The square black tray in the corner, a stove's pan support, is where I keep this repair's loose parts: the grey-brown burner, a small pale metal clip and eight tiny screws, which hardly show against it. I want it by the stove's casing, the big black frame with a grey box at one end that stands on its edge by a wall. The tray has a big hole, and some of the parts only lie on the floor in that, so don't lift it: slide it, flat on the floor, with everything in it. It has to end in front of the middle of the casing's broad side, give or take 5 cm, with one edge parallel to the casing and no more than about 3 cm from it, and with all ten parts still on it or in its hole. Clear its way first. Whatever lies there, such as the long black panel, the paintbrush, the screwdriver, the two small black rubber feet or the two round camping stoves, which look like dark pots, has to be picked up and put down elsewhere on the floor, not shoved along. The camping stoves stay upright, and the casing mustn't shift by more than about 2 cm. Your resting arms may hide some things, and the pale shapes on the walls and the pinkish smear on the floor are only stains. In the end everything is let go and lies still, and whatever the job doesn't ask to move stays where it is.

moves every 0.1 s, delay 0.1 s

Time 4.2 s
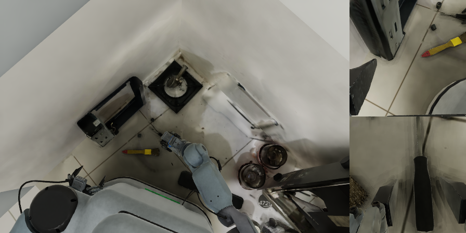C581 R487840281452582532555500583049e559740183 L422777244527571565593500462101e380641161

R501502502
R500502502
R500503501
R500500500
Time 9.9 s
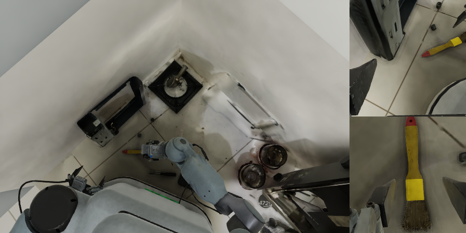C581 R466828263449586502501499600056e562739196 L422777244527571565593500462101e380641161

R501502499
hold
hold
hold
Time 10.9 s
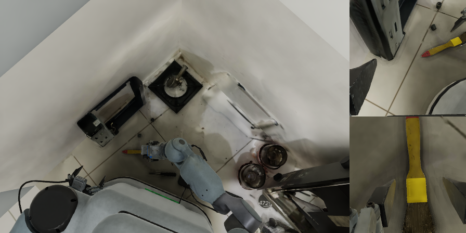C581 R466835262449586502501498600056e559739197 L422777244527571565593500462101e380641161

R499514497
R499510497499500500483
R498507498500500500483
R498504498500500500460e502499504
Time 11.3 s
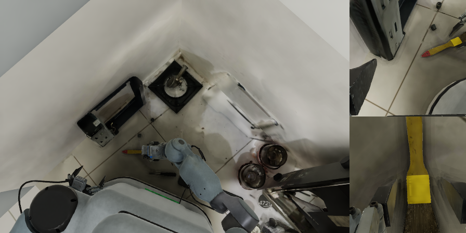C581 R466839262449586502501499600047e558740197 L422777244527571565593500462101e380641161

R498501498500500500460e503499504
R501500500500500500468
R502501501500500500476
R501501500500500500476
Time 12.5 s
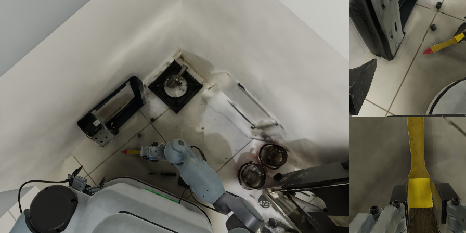C581 R465833261449586502501499600024e561739197 L422777244527571565593500462101e380641161

R500498502
R500498501
hold
hold
hold
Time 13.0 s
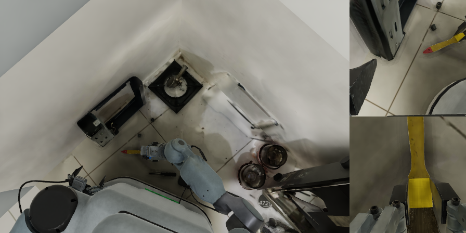C581 R465833261449586502501499600024e562738197 L422777244527571565593500462101e380641161

R504492499
R508485498500499500490
R523485496500497500490
R536488494500496500490
R551495491500495500490
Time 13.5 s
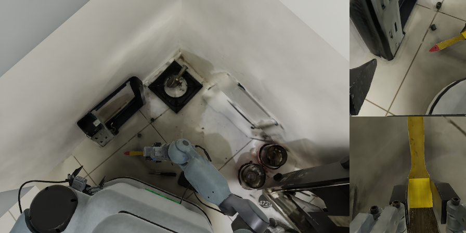C581 R474828259450586499498500600024e569736194 L422777244527571565593500462101e380641161

R555497490501495500490
R559500489501495500490
R557499488500494500490
R556504489500494500490
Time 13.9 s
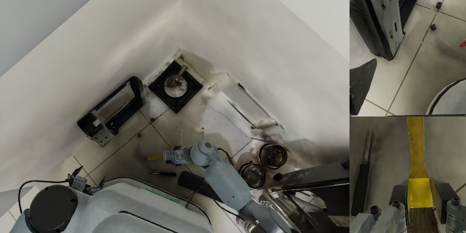C581 R494828254449586496491499600024e582730190 L422777244527571565593500462101e380641161

R555509490501495500490
R541523492500497499490
R526532495499498499490
R509527497
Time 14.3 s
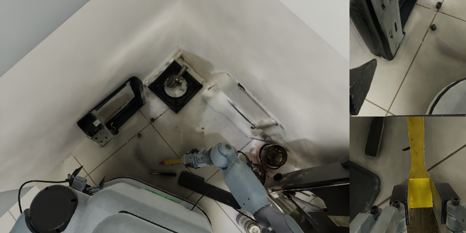C581 R513834251450586493484498599024e589725187 L422777244527571565593500462101e380641161

R505521497
R500512499
R499508499e494505498
R500504499500500500520e496503497
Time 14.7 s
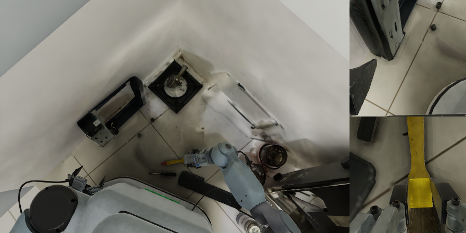C581 R515840251450586493484499599024e587726189 L422777244527571565593500462101e380641161

R499502498500500501520
R500502497500500500518
R500501497500500500506
R500501497
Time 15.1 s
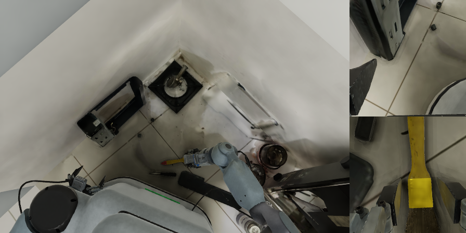C581 R514840251450586493484499599043e586727188 L422777244527571565593500462101e380641161

R499501498
hold
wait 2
R499487500
R498473501
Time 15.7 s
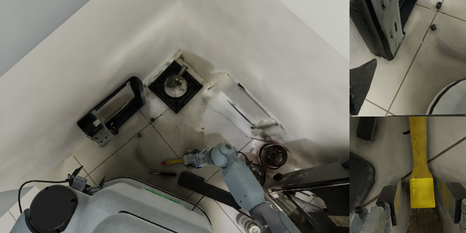C581 R514840250450586493484499599043e586727188 L422777244527571565593500462101e380641161

R480465511500504502500
R463465521500507505500
R447477528500508507507
R444491530500509506507
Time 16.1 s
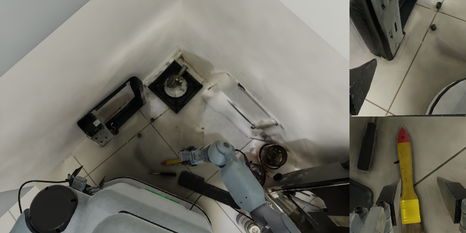C581 R505828256447584496491499600044e586727188 L422777244527571565593500462101e380641161

R442499531500510506505
R444502530499510506500
R445503530499511506500
R445503530500511505500
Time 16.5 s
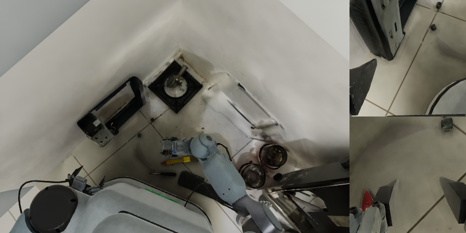C581 R479827271439579505506498600049e570735195 L422777244527571565593500462101e380641161

R448504527500510505500
R450503526500509505500
R463504520499507504500
R473503514499505503500
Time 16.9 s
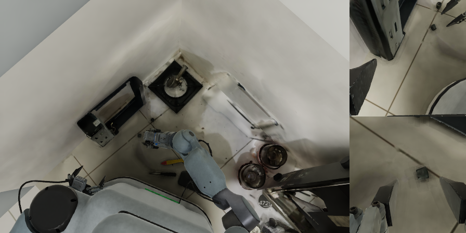C581 R461827280435575513517498598049e557740199 L422777244527571565593500462101e380641161

R489503507499503501500
R497501501
hold
hold
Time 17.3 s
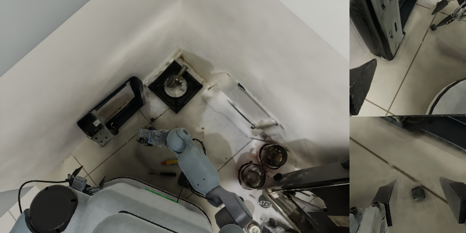C581 R456828283434574515521499598049e552740201 L422777244527571565593500462101e380641161

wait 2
R500509500
R500518501
R500522501
R501521501
R501516501e501497511
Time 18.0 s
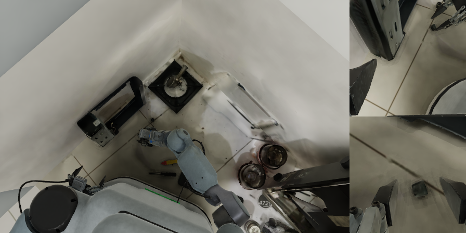C581 R456834283434573515521500598049e550741202 L422777244527571565593500462101e380641161

R501513501e503497512
R502510501501499499483
R501508500500500499483
R499503501500500500460
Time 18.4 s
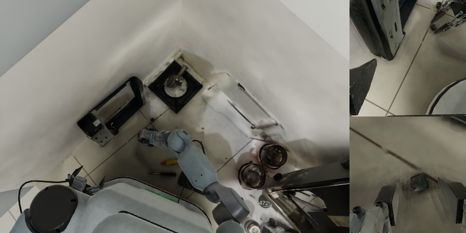C581 R457839283434574515522500598036e550740205 L422777244527571565593500462101e380641161

R499500501501500500464e502498504
R500499501501500500476
R500499501500499500482
R500499502500499500482
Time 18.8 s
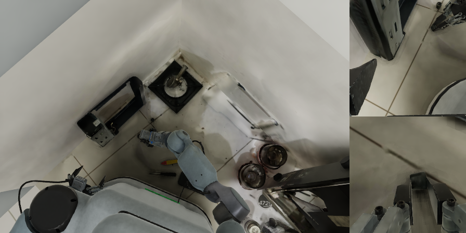C581 R456840282434574515522500598018e550740206 L422777244527571565593500462101e380641161

R500500502501499500482
R500496501
R500492500
R500482500
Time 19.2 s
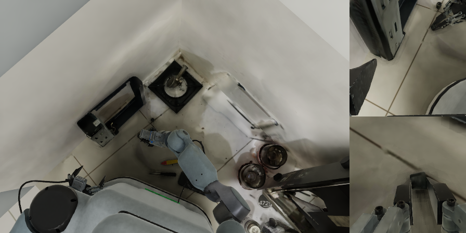C581 R456838283434574515521499598018e551740206 L422777244527571565593500462101e380641161

R499474500
R497481500
R496491500e506498503
R499499499e504498504
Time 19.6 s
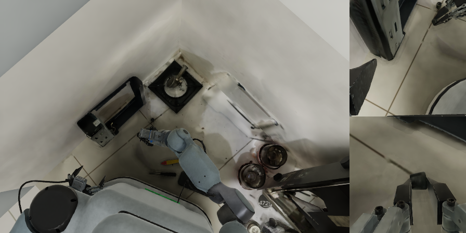C581 R456832283434574515521499598018e554739205 L422777244527571565593500462101e380641161

hold
hold
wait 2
R506492499500501500490
R511483498500502500490
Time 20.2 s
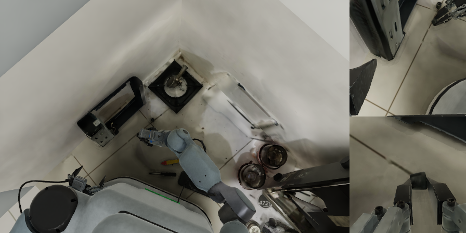C581 R457832283434574515521499598018e556739205 L422777244527571565593500462101e380641161

R528484495500506500490
R541488492500509501490
R557496489499512501490
R561497489500513501490
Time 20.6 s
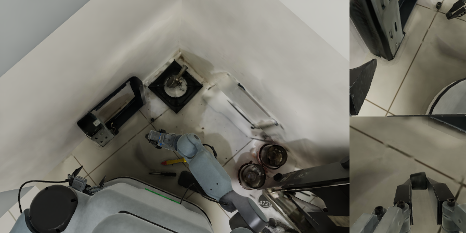C581 R471827281436574521530499595018e566737195 L422777244527571565593500462101e380641161

R563498489500514500490
R562498488500513500490
R561497489500513501490
R563498489500513501490
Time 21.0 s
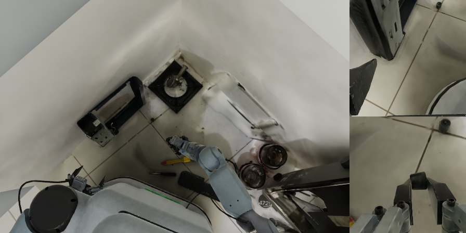C581 R497827276441574532548499588018e578732179 L422777244527571565593500462101e380641161

R564500488500514500490
R564500488500514500490
R563503488500513501490
R564505489500513500490
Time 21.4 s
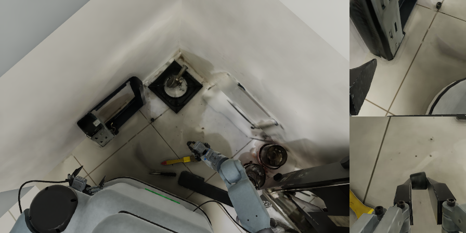C581 R523827272448573543563500577018e585725166 L422777244527571565593500462101e380641161

R550521491500511499490
R534534492500508500490
R514532494499504501490
R508525496
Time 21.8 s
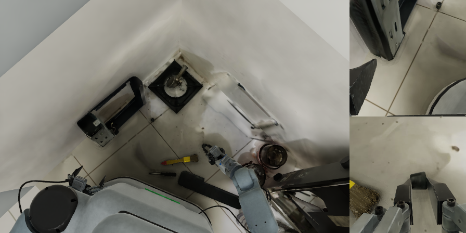C581 R540835269453573550573499569018e586722162 L422777244527571565593500462101e380641161

R502513500
R500508500
R500503499500500500520
R499501500500500500520
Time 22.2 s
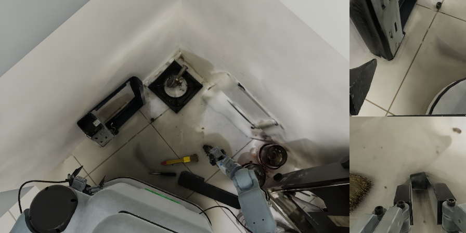C581 R541840268454573550573500568020e584724164 L422777244527571565593500462101e380641161

R499501500500500500517
R499500500500500500506
hold
hold
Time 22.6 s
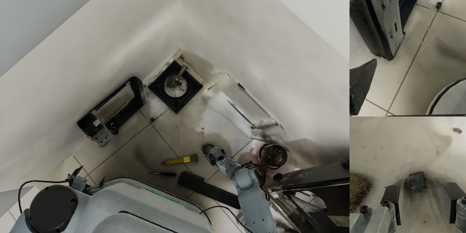C581 R541840268454573550573500568037e585724163 L422777244527571565593500462101e380641161

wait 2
R498487501
R498474501
R482466510500498500500
R467465518500497500500
R449474528501495501513
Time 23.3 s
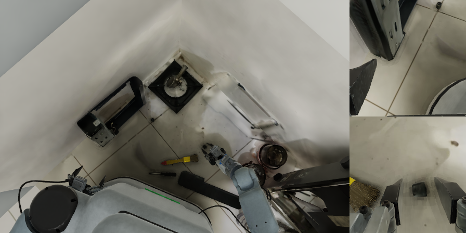C581 R535830271454575548572500569037e585724164 L422777244527571565593500462101e380641161

R443488532501494500513
R441497532500494500509
R443499531500495500500
R446501530500495500500
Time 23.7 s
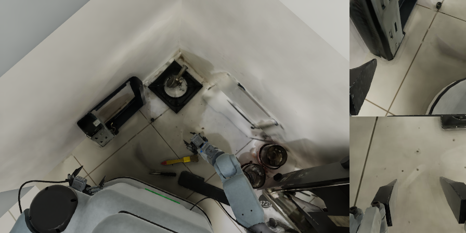C581 R512827284451575545567500575049e578731174 L422777244527571565593500462101e380641161

R445502529500495500500
R447503529499495499500e467517537
R446503529499495499500
R449502528499496500500
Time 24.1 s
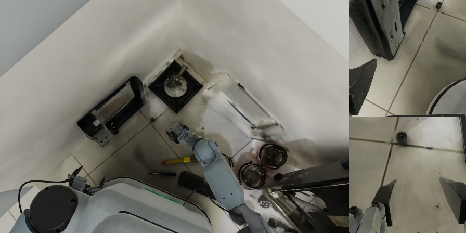C581 R490827296448575541561499579049e566737189 L422777244527571565593500462101e380641161

R453503526499496499500
R466504520499497499500
R474503515500497499500
R490505506
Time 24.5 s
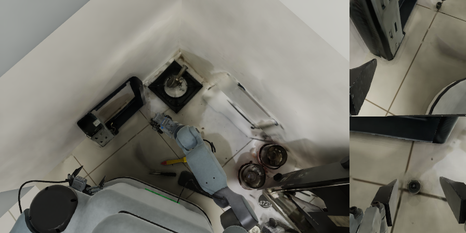C581 R475827304447575538558499582049e556740200 L422777244527571565593500462101e380641161

R497502501e502498507
R502502500e505498504
R503501500
hold
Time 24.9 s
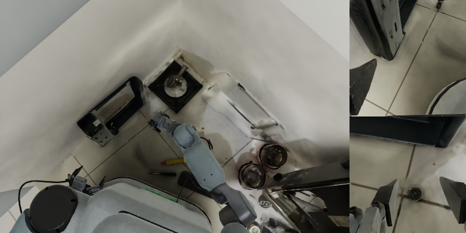C581 R473828305447576538557499582049e556739203 L422777244527571565593500462101e380641161

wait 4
R501509498
R501517496
R501522495
R499522495
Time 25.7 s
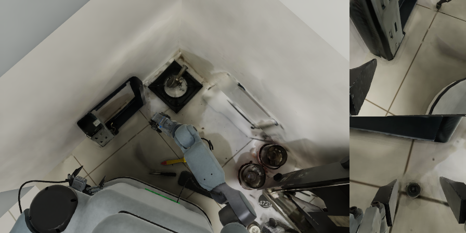C581 R474832305447576538557499582049e555739204 L422777244527571565593500462101e380641161

R499519497e498498509
R500516498e501498510
R501510500500500500483
R501507501500500500483
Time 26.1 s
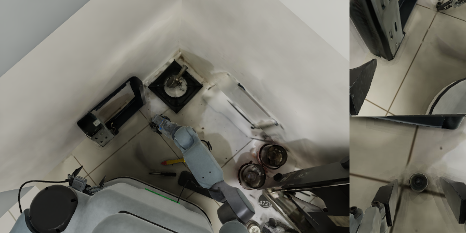C581 R474839304447576538557499582045e554739206 L422777244527571565593500462101e380641161

R499503501500500500460
R499501501500500500464
R499500501500500500475
R500500501500500500482
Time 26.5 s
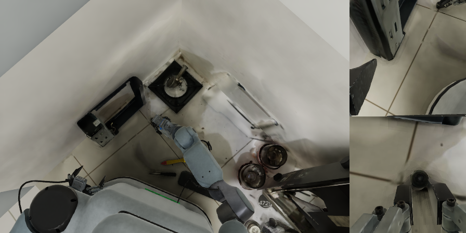C581 R473840304447576537557500582018e554739206 L422777244527571565593500462101e380641161

R500500501500500500482
R500500501500500500482
R500496501
R500492500
R499481500
R499474500e518496499
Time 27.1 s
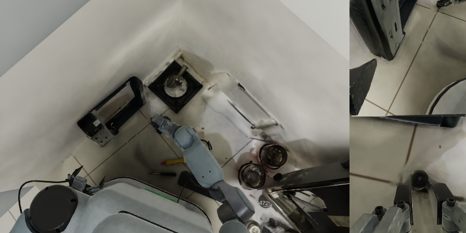C581 R474838304447576537557500582018e555739206 L422777244527571565593500462101e380641161

R498481500e514496501
R499492501
hold
hold
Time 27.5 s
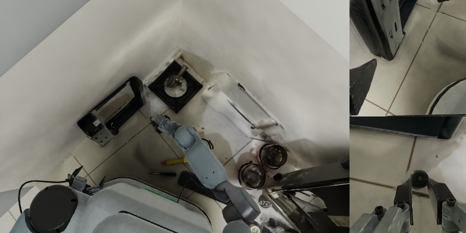C581 R474832304447576537557500582018e560738205 L422777244527571565593500462101e380641161

hold
R505492499
R510483499500501500490
R528484499500505500490
R542488498501508501490
R557497495500510500490
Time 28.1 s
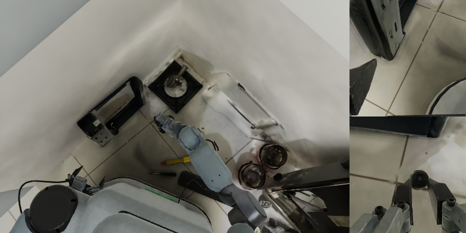C581 R484827303449576540562499578018e566736200 L422777244527571565593500462101e380641161

R561498495500511500490
R563498497500512501490
R563499496500512501490
R564500496500512500490
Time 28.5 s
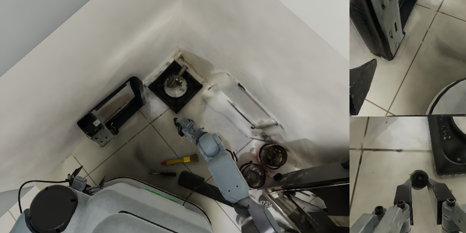C581 R507827301455576547572500569018e574734190 L422777244527571565593500462101e380641161

R563500496501511500490
R564500496501511500490
R565501495500512500490
R564503495500512500490
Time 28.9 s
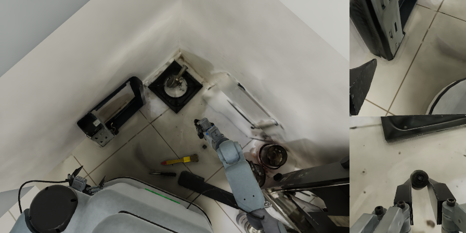C581 R533827300463576554582500557018e581730181 L422777244527571565593500462101e380641161

R563507495500512500490
R549522495499509500490
R534534496499506500490
R515531497499503500490
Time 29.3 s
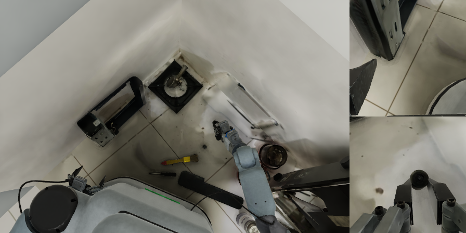C581 R554832298471576559589500545018e584728177 L422777244527571565593500462101e380641161

R507523499
R501513500
R500508499
R501503500500500500520
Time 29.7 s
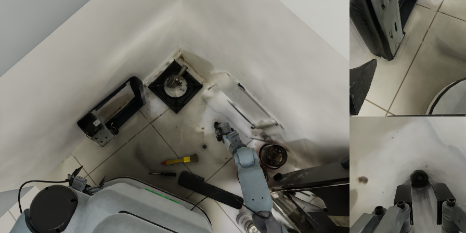C581 R557840298472576559590500543018e581730180 L422777244527571565593500462101e380641161

R500501500500500500520
R500501500500500500517
R500500500500500500505
hold
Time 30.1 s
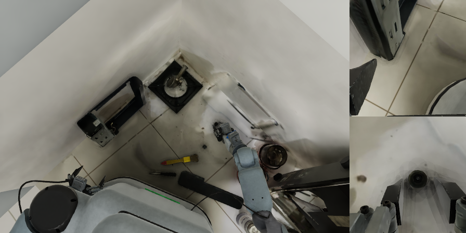C581 R557840298472576559590500543036e582730180 L422777244527571565593500462101e380641161

hold
R498487501
R498474501
R481466508500497500500
R464465514499493499500
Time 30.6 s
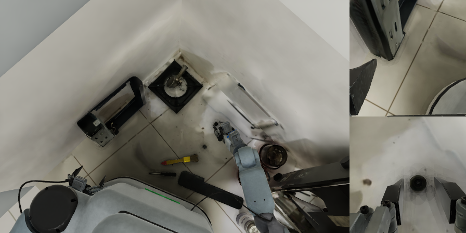C581 R555833298472577557590500543036e583729180 L422777244527571565593500462101e380641161

R446476521499490499500
R440487526498490499500
R436498523497490499500
R440500523497490498500
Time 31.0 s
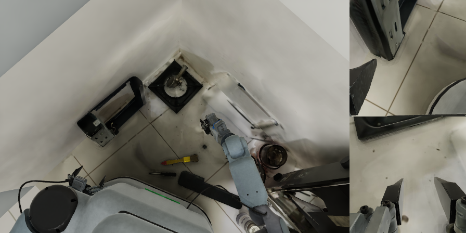C581 R535827306467579551584500554036e580730187 L422777244527571565593500462101e380641161

R443502522497490497500
R442502523497489498500
R445502521497490498500
R451503520498491497500
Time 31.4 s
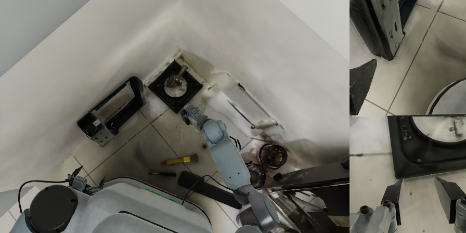C581 R511827315462582543575500566036e571733203 L422777244527571565593500462101e380641161

R463503514498493498500
R473503510498495498500
R491504505
R497502501
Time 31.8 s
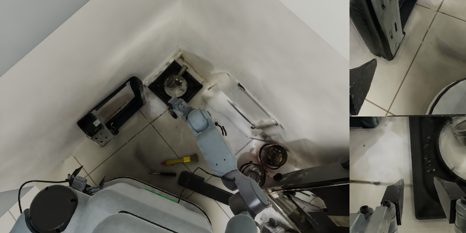C581 R497828321461584538569500572036e563733215 L422777244527571565593500462101e380641161

R503502499
R502501499
hold
hold
hold
